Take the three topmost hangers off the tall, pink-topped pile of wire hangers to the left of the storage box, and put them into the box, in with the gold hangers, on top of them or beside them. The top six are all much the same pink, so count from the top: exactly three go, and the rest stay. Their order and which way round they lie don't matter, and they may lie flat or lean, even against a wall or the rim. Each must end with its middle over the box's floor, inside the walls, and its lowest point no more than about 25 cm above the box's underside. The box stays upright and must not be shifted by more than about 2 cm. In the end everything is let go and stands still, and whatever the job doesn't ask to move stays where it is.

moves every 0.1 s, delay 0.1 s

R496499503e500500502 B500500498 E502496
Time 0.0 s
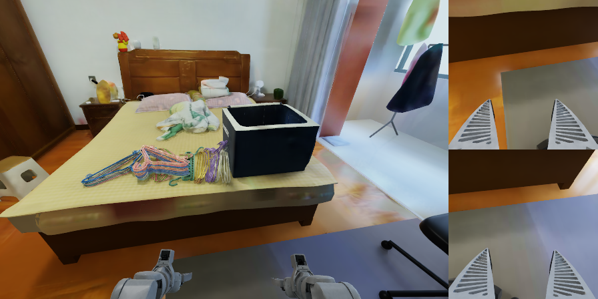C531 R569724346503588547600498497119e558613232 L453715350500588547600500502119e443613229 E500530

R486493513502498502500e501501506
R470486527503495504500e501501512
R457477540505493506500e502502520
R444467550507491508500e503502526
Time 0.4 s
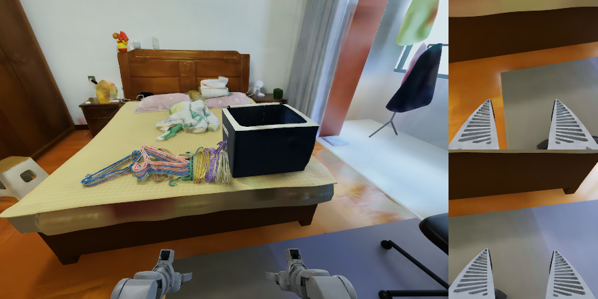C531 R561720353498586550600502501119e558613235 L453715350500588547600500502119e443613229 E500530

R434458556508489509500e504501532
R424450559508486509500e504499538
R418441558508484508500e505497543
R414433553509483508500e507495547
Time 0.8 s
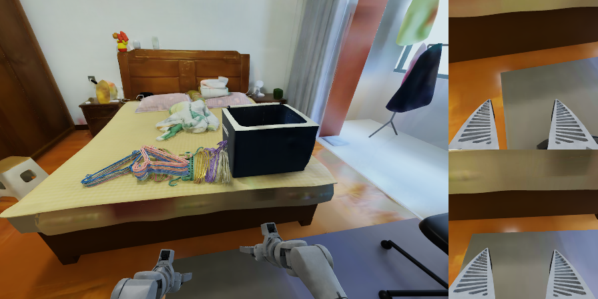C531 R530703374477579556597514520119e559613247 L453715350500588547600500502119e443613229 E500530

R414428546509481507500e508492549
R418428536508479505500e509488552
R420428526508478504500e510483554
R428431516507478501500e511479555
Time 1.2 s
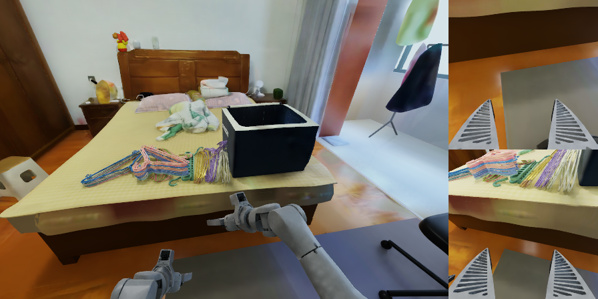C531 R487671388449568553583521552119e562608269 L453715350500588547600500502119e443613229 E500530

R440439506506479498500e513474556
R454446500504479496500e514469555
R470456497503480493500e515463554
R484463495502482491500e517459551
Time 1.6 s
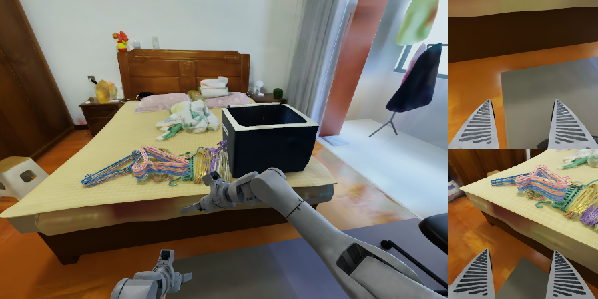C531 R464652383437569537562515577119e567597289 L453715350500588547600500502119e443613229 E500530

R500470496502485489500e519454548
R516475500501488487500e520450544
R532478506500491486500e520446539
R543478510499494486500e521444534
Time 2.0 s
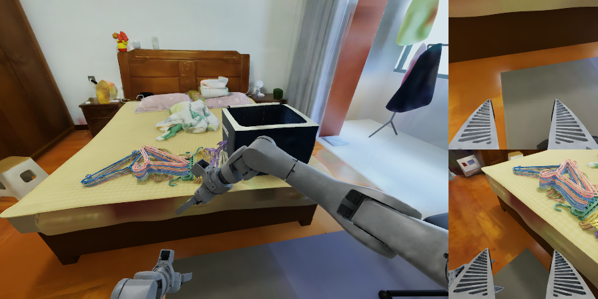C531 R467645377444579524547507588119e574579306 L453715350500588547600500502119e443613229 E500530

R553477513498498486500e521442529
R560473517498501486500e521440523
R564469519498503487500e521440518
R566464520498505489500e522441512
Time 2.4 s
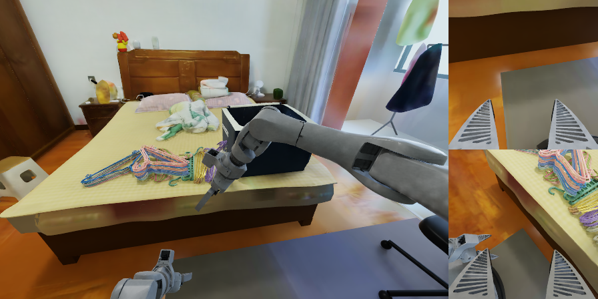C531 R487640379458589518546504589119e581560316 L453715350500588547600500502119e443613229 E500530

R566460519498508490500e521443506
R563457517498509492500e520446502
R559456515499510494500e520450498
R554456512499510496500e519454494
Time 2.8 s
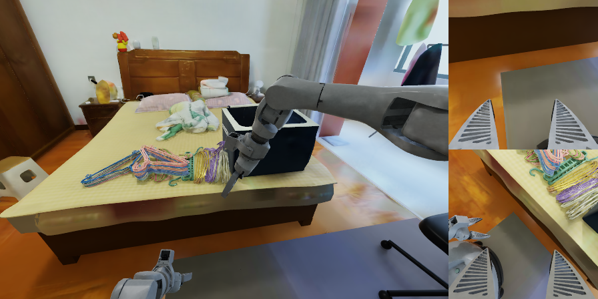C531 R512627383472595516555502584119e589538318 L453715350500588547600500502119e443613229 E500530

R550458510499510497500e517458492
R542460507499510498500e514463491
R535463505499509499500e512468491
R529468504500508500500e511474491
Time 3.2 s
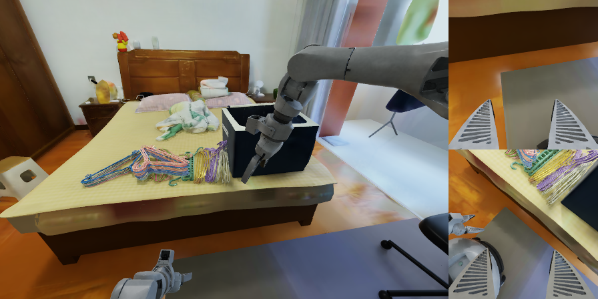C531 R532611386479596517566501575119e596522315 L453715350500588547600500502119e443613229 E500530

R522473502500506500500e510480491
R517481501500504500500e507485494
R510488500500503501500e504491496
R504494500e502496498
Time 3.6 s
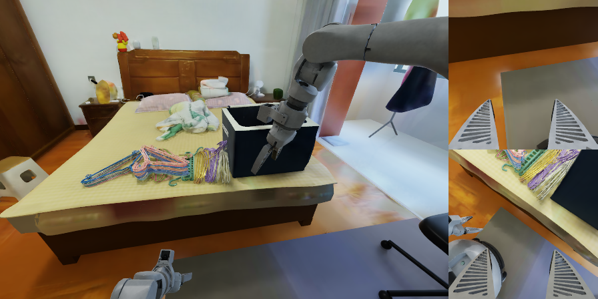C531 R539604386479596518571502571119e599516313 L453715350500588547600500502119e443613229 E500530

R502498500
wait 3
B505502504
B509503507
B514504510
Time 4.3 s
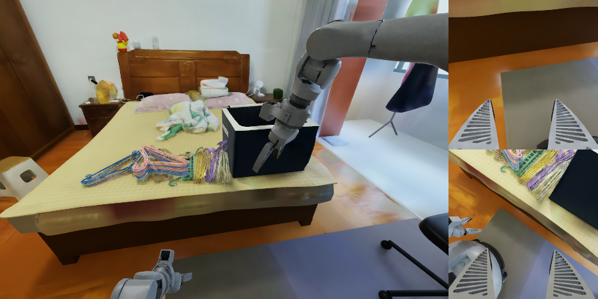C531 R539603386479596519572502570119e600515313 L452715350500588547600500502119e443613230 E500530

B518506511
B520507512
B521507512
B521507512
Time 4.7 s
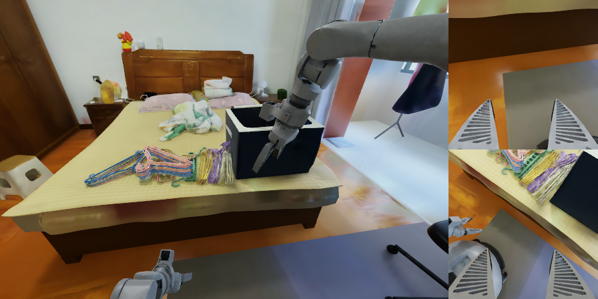C531 R536601387479596519572502569119e596513312 L449713351500588547600500501119e438611231 E500530

B521507512
B521507512
B521507512
B521507512
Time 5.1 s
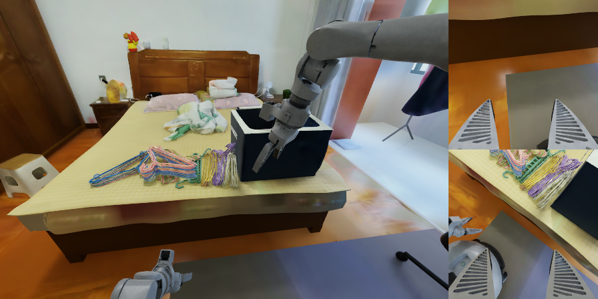C531 R539600382479596519572502570119e599512308 L452712346500588547600500502119e442610226 E500530

B521507512
B521507511
B521507511
B521507511
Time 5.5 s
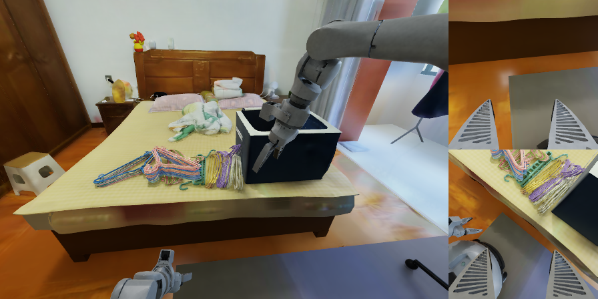C530 R534599387480596519573502568119e593511312 L447711353500588547600500500119e435609233 E500530

B521507512
B521507512
B521507512
B521508512
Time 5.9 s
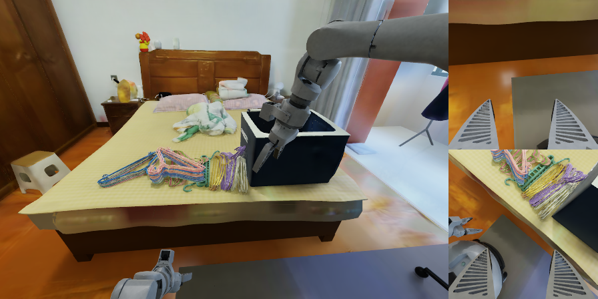C530 R538598389480596519573502569119e597510314 L450710354500588547600500500119e438608234 E500530

B521508512
B521508512
B521507512
B521507512
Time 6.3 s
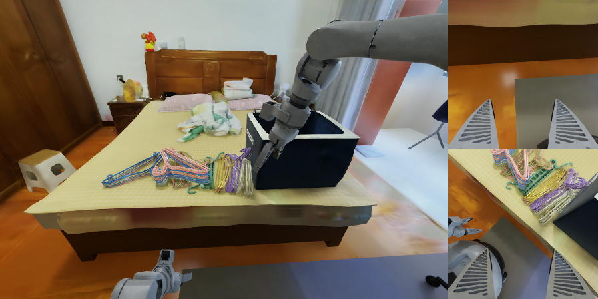C530 R537598388479596519573502569119e596510313 L449710353500588547600500501119e438608232 E500530

B521507512
B521507512
B521507512
B521507512
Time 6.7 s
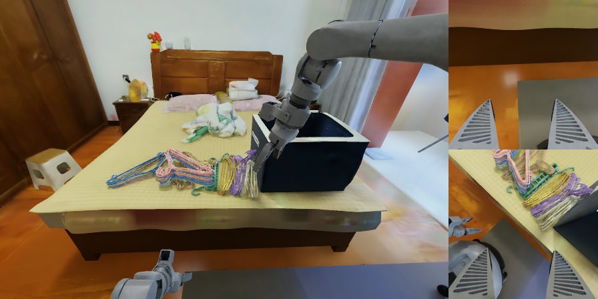C531 R535602388479596519573502569119e594514314 L447714353500588547600500501119e436612233 E500530

B521507511
B521507511
B521507512
B521507512
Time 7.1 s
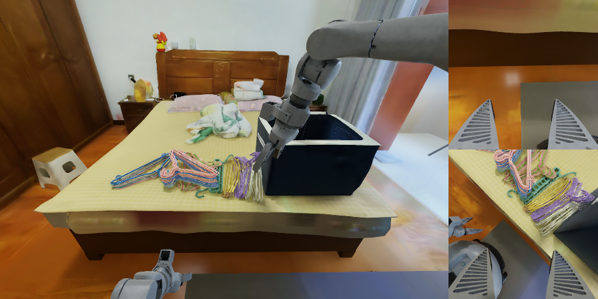C530 R536600388480596519573502569119e595512313 L449711353500588547600500500119e437610233 E500530

B521507512
B521507512
B521507512
B521507511
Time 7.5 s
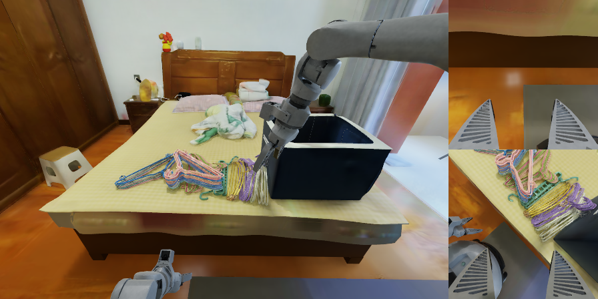C530 R537597388480596519573502568119e596509313 L450709354500588547600500500119e438607233 E500530

B521507512
B521507511
B521507512
B521507512
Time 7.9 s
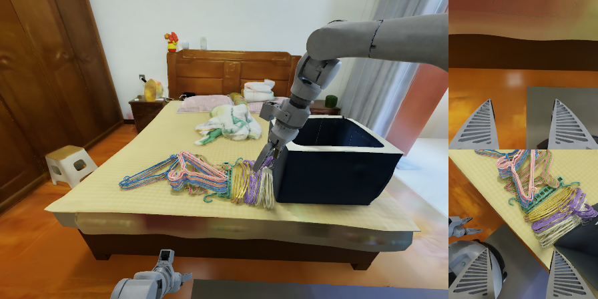C531 R536600386479596519572502569119e596512312 L448712351500588547600500501119e438610230 E500530

B521507512
B521507512
B521507512
B521507512
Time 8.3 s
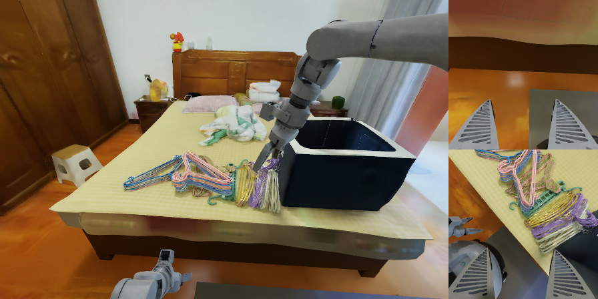C530 R540604387479596519572502569119e600516313 L453716351500588547600500501119e443614231 E500530

B521506512
B521506511
B521506511
B521507511
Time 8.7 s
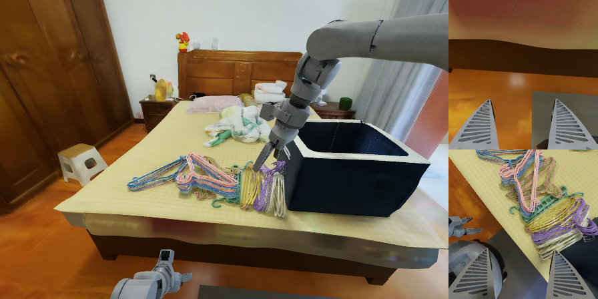C531 R536602385480596519573502569119e595514310 L449714350500588547600500500119e437612230 E500530

B522507512
B522507512
B522507512
B521507512
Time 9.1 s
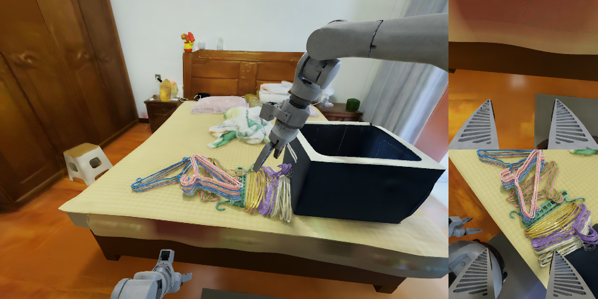C530 R535600390480596519573502569119e595512315 L448712356500588547600500500119e436610235 E500530

B521507512
B521507512
B521507512
B521507512
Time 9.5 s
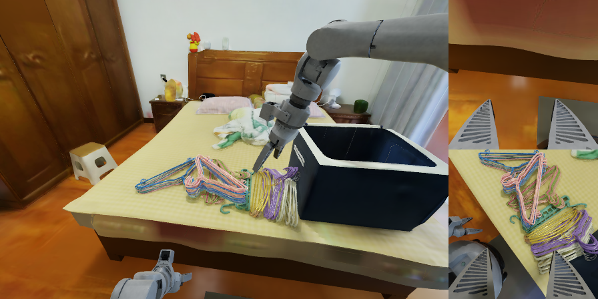C530 R533600384480596519573502569119e593512309 L446711350500588547600500500119e434610229 E500530

B521506511
B521506511
B521506512
B522507512
